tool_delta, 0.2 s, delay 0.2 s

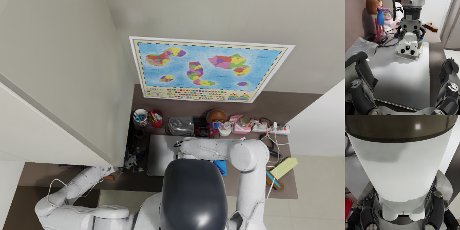R 98 1212 256, 1 100 0, -6 0 -100, 76. L -122 1115 244, 98 -8 16, 16 -3 -99, 104. Camera 1277, 1 91 41, 100 -1 0

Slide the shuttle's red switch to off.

R500500511500500500459 L500500500500500500501
